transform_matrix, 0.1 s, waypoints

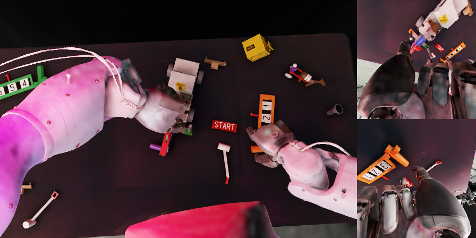R 317 -210 64, -2 -2 -100, -100 -2 2, 36, tips -54 -66 200, -49 -111 200, -28 -75 101, -8 -76 93, 11 -84 84. L 416 43 195, 33 -10 -94, -36 -93 -2, 72, tips -58 54 198, -57 140 198, -28 79 97, -7 80 91, 12 87 82. Camera 240 24 946, 20 -2 -98, -11 -99 0
right matrix: 0.016 -1.000 -0.021 0.317 -1.000 -0.016 -0.018 -0.210 0.018 0.021 -1.000 0.064; gripper: 0.036; thumb: -0.054 -0.066 0.200; index: -0.049 -0.111 0.200; middle: -0.028 -0.075 0.101; ring: -0.008 -0.076 0.093; little: 0.011 -0.084 0.084
left matrix: 0.875 -0.356 0.327 0.416 -0.341 -0.934 -0.103 0.043 0.342 -0.021 -0.939 0.195; gripper: 0.072; thumb: -0.058 0.054 0.198; index: -0.057 0.140 0.198; middle: -0.028 0.079 0.097; ring: -0.007 0.080 0.091; little: 0.012 0.087 0.082

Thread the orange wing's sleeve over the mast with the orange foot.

right matrix: 0.006 -1.000 -0.022 0.317 -1.000 -0.006 -0.014 -0.213 0.013 0.022 -1.000 0.061; gripper: 0.038; index: -0.049 -0.109 0.200
left matrix: 0.875 -0.355 0.330 0.416 -0.340 -0.935 -0.104 0.043 0.345 -0.021 -0.938 0.196; gripper: 0.075; thumb: -0.058 0.055 0.198; middle: -0.028 0.079 0.096
